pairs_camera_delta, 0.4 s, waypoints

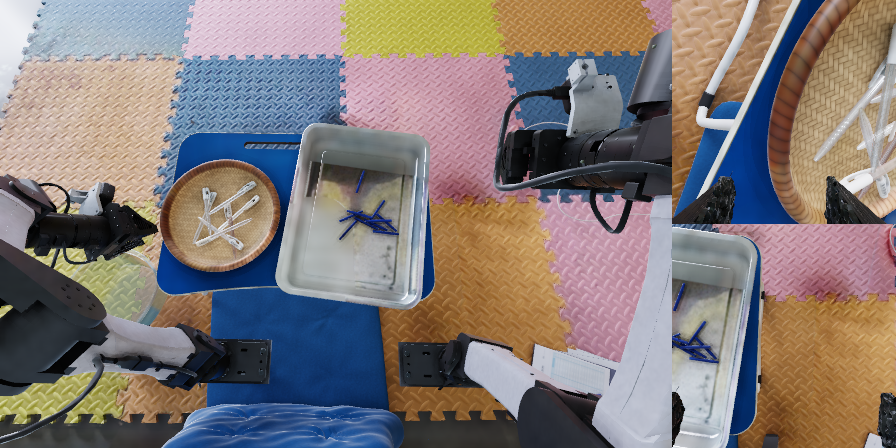R 271 -84 470, -3 -15 99, 100 1 3, 94. L -383 21 691, 38 7 92, 79 -54 -28, 46. Camera 736, 0 -32 -95

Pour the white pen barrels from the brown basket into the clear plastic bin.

L: position x=+5 y=+3 z=-2 rotation rx=-1.0 ry=+1.4 rz=-0.4 grip=-1
